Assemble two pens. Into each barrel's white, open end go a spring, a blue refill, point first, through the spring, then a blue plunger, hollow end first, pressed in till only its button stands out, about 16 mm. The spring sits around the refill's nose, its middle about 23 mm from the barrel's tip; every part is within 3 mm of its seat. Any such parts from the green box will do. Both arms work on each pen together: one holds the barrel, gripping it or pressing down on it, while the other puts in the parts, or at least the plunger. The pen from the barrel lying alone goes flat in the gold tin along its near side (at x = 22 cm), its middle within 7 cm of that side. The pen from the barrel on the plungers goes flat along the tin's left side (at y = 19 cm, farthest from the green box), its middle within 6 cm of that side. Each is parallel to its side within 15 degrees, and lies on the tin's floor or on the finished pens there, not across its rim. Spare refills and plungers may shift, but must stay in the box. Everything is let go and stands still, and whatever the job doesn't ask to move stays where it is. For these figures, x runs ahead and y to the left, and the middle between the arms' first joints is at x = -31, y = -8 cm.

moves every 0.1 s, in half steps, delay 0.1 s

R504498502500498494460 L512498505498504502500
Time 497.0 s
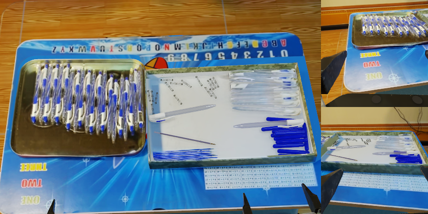C559 R547709336486528595599499515102e580681177 L444709333515529594599499485102e419682173

R506494506501496488460 L527496511498510504500
R510488510503496482460 L549488522498518508460
R513486513505494478460 L563490527494522510460e449522558
R510488510503496484460 L549486524498516508460e456516548
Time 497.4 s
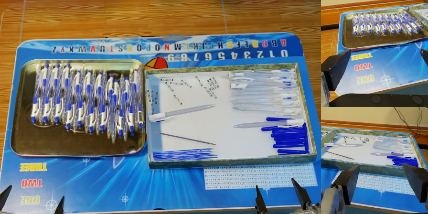C559 R549707338486528595598487518050e584680178 L452709336523534591597503475072e415685179

R510488510503496484463 L549486524498518508460
R515486511503494478478 L561492523494522510460
R515486513503494476491 L561484529496522510471
R515484513503494476500 L563486529496522510486
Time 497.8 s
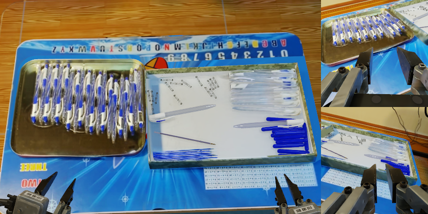C559 R551706339487529595594473521013e589679181 L463707341533538586592507461024e408689192

R515484513505492476500 L566488531495524512500
R513484513505492478500 L561488529496522510500
R515486513503494476500 L561486529496522510500e464510598
R515486513503494474500 L565492529495524512500e449498614
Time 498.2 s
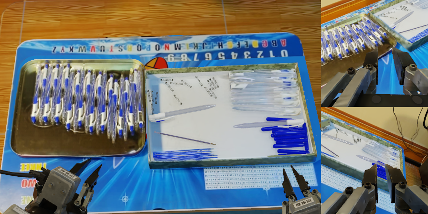C559 R554703342487528595588459524013e595677184 L474706345542544579585511449020e403692207

R513484511503494478500 L560488531497524512500
R513486511503492478500 L559492529497522512500
R515486513505492474500 L560500531497524514500
R515486513505494476500 L561500527497524512500
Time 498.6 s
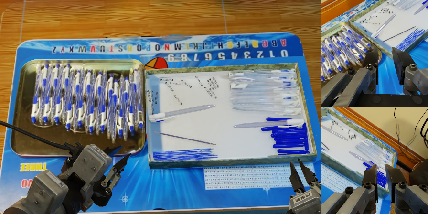C559 R557700344488528595577442527013e602674189 L489704351553551568573515433020e387683237

R513488513503494478500 L557504529495522514500e468428638
R515488513503492476500 L560508531495524514500e484424637
R515488511503494476500 L554508534497522514500
R517490511503494476500 L556512531497520512500
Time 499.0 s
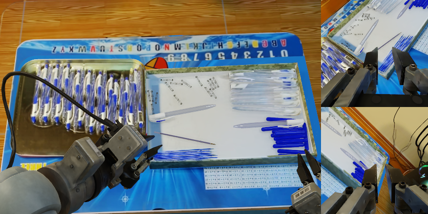C559 R560698346488528595567431529013e608671193 L500705355558557558561517423020e383672260

R515488513503492476500 L564512531495522512500
R515490513503494476500 L558512531495522512500e530448593
R517490513503494476500 L554512536497522512500
R515490511503494476500 L558516533495522512500
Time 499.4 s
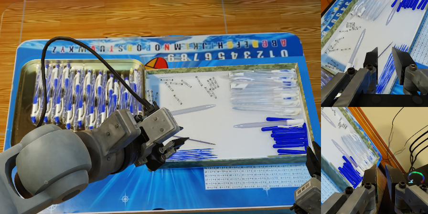C559 R563696349488528595551419530013e614666197 L514708361562565545544518412020e390662281

R515490511503494476500 L556512531494520510500
R513490511501494480500 L554512536497520512500e552436580
R512492509501494480500e513488513 L556514537497522512500e560426581
R512490509503496482500e508492510 L552512536497520512500
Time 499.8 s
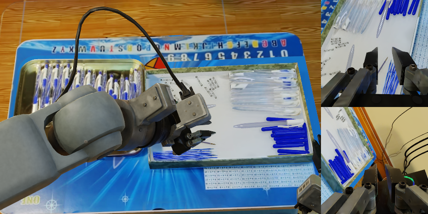C559 R565694351489528595538413530013e618662200 L525710364564570533530517406020e400655293

R510494508501498488500 L548518538497518512500
R508496508500498490500 L554522536497518512500e581452554
R506498506500498490500 L552520536496516510500e582450548
R504498504502498494500 L527512529498508506500
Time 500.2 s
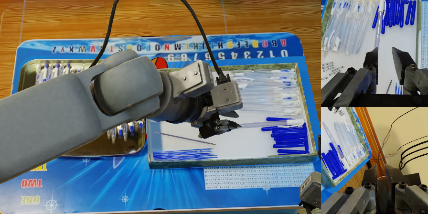C559 R567692352490528595529409530013e620661202 L539714370563576520513515402020e415645306

Re492510492 L515518527498502504500
Re488514491 L519520519498502504500
L527518513e539484514
L519514513500502502500e531482513
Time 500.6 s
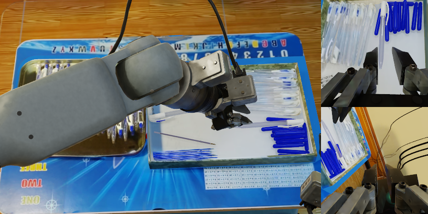C559 R567692352489528596528409530013e619661202 L544717373561577517511514402020e424641309

L511512514
L509510512500502502500
L510508508
Re488516493 L510508510
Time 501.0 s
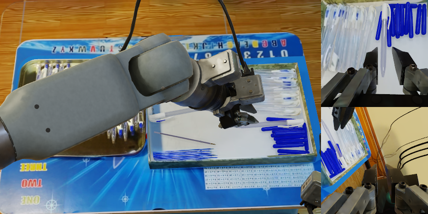C559 R567692353489528596528409529013e619661201 L546719374561578516509514401020e428640311

Re486516491 L510508508
L510508506500502502500e518488505
L504506504e512486505
L500500506
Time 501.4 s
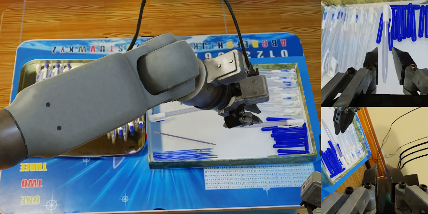C559 R567693352489528595528409530013e618663200 L548721375560578516508514401020e432639311

hold
hold
hold
hold
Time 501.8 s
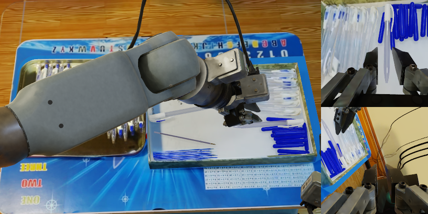C559 R567693352489528595528409530013e617663200 L548721376560578516508514401020e432639312

hold
L500504500500502498500
L500512498
L496518500500502500500
L496520498
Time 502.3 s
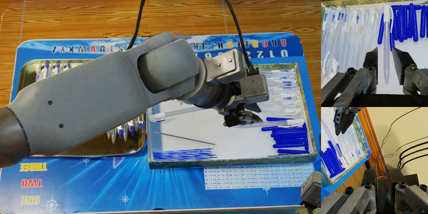C559 R567692352489528595528409530013e617663200 L548722376561578515507514401020e433639312

L496518500500502502500
L498518500
L498518500500502500500
L498518500
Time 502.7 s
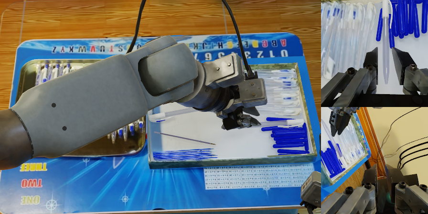C559 R567692352489528596528409530013e617663200 L548725376561578514505514401020e434640311

L496520500
L498518498500502500500
L498514498
L498510500
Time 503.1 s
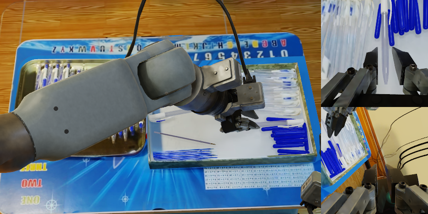C559 R567692352489528596528409530013e617663200 L548727376562578514505514401020e434641311

L500508500
L500510500
L498512498
L498512498
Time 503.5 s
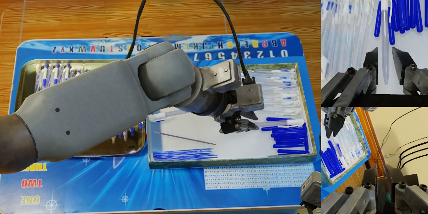C559 R567692352489528596528409530013e617663200 L548729376562578514505514401020e435642311

L498512500
L498510502
L498514500
L500500500
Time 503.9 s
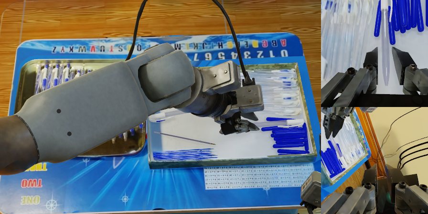C559 R567692352489528596528409530013e617663200 L548729376562577514504514401020e435642311

L500500500
hold
hold
hold
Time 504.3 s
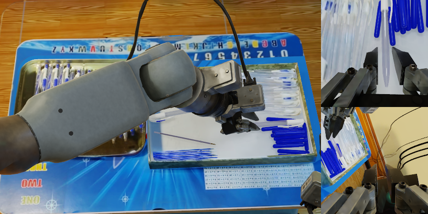C559 R567692352489528596528409530013e617663200 L549729376562578514504514401019e435642311

L498504500
L498504500500500498481
L498504500500500498481
L498502500500500500490
L498502500500500500492
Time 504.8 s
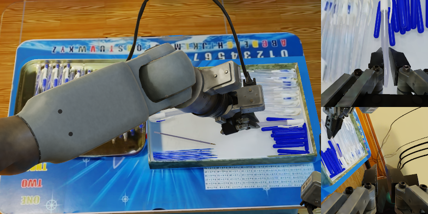C559 R567692352489528596528409530013e618663200 L549729376562577514504514401009e435643311

L498502500500500500492
L498502500500500500492
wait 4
R500500504500496494500 L498486500
R498500506501492488500 L498470500
R498498510503490480500 L494450498502492496492
R497500512503488478500 L494434492505486488492
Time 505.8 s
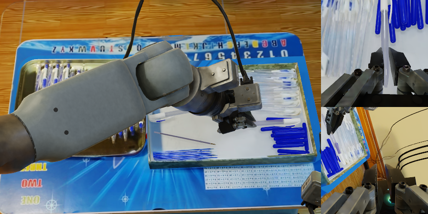C559 R567692354487527595519406529013e620661203 L546726377562577516507514401009e430643310

R495500514503486474500 L481452481505480482492
R495502516503484470500e523472531 L477472473505474478492
R493502516503482468500 L474486465505472476492
R495500518503480468500 L478480463505474476492
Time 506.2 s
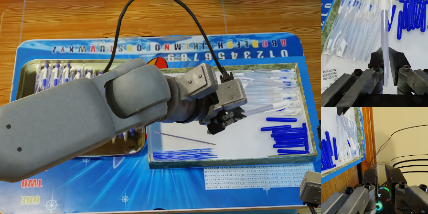C559 R566692357482528594496404528013e625655209 L539720376566568533529517406009e415648304

R495500518504480466500 L478478465505472476492
R497500518504482466500 L477476469505472476492
R495504518503482468500 L474480467505472476492e450542448
R497500518505482468500 L473478473507472476492
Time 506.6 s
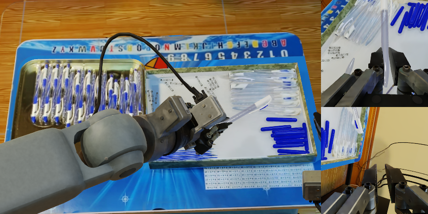C559 R565692360476530592470407523013e629648216 L531718372566556550551515416009e403658293

R497500518505482468500 L473480471505472476492
R497502518503482468500 L471482473505470476492
R497500520502482466500 L471482475505470476492
R497498518504482466500 L471482473505470476492
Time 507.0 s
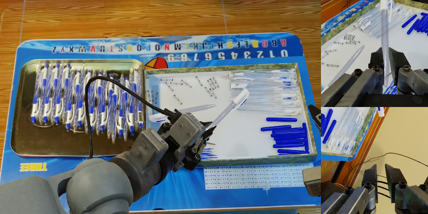C559 R564692364472533590449415516013e631644221 L524715368562544565568510428009e396666284

R497498518505480468500 L467482478507470476492
R497500518505482468500 L467484478507470476492
R499500520505482468500 L465486478505470478492
R495500518505482468500 L465484478505470478492
